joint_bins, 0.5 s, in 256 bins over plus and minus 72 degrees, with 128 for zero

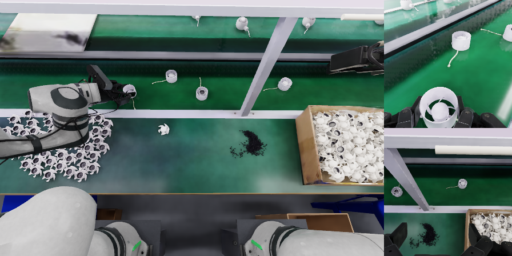R joints -3 -65 -9 -162 -5 128 -6, 353 -305 415, 52 -1 -86, -2 -100 -1, 89. L joints -97 -72 122 -130 -5 176 104, 588 282 16, 53 -63 -57, -76 -65 0, 53. Camera 76 27 720, 43 -2 -90, -1 -100 2

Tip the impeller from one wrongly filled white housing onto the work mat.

128 128 128 128 128 128 128 255 128 128 128 128 128 129 128 211
